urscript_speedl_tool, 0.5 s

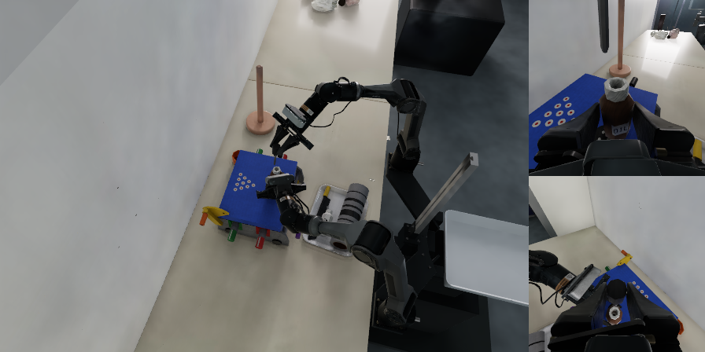R 40 888 675, -66 53 -53, -63 0 78, 25. L 43 1049 667, -19 36 91, 98 0 20, 43. Camera 1234, 0 84 54, 100 0 0

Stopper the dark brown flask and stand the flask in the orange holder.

speedl(in_tool([-0.015, 0.000, 0.010, 0.00, 0.00, 0.00]), a=5) # right
rq_move(255) # right
speedl(in_tool([-0.017, -0.001, 0.007, 0.00, 0.00, 0.00]), a=5) # left
rq_move(255) # left
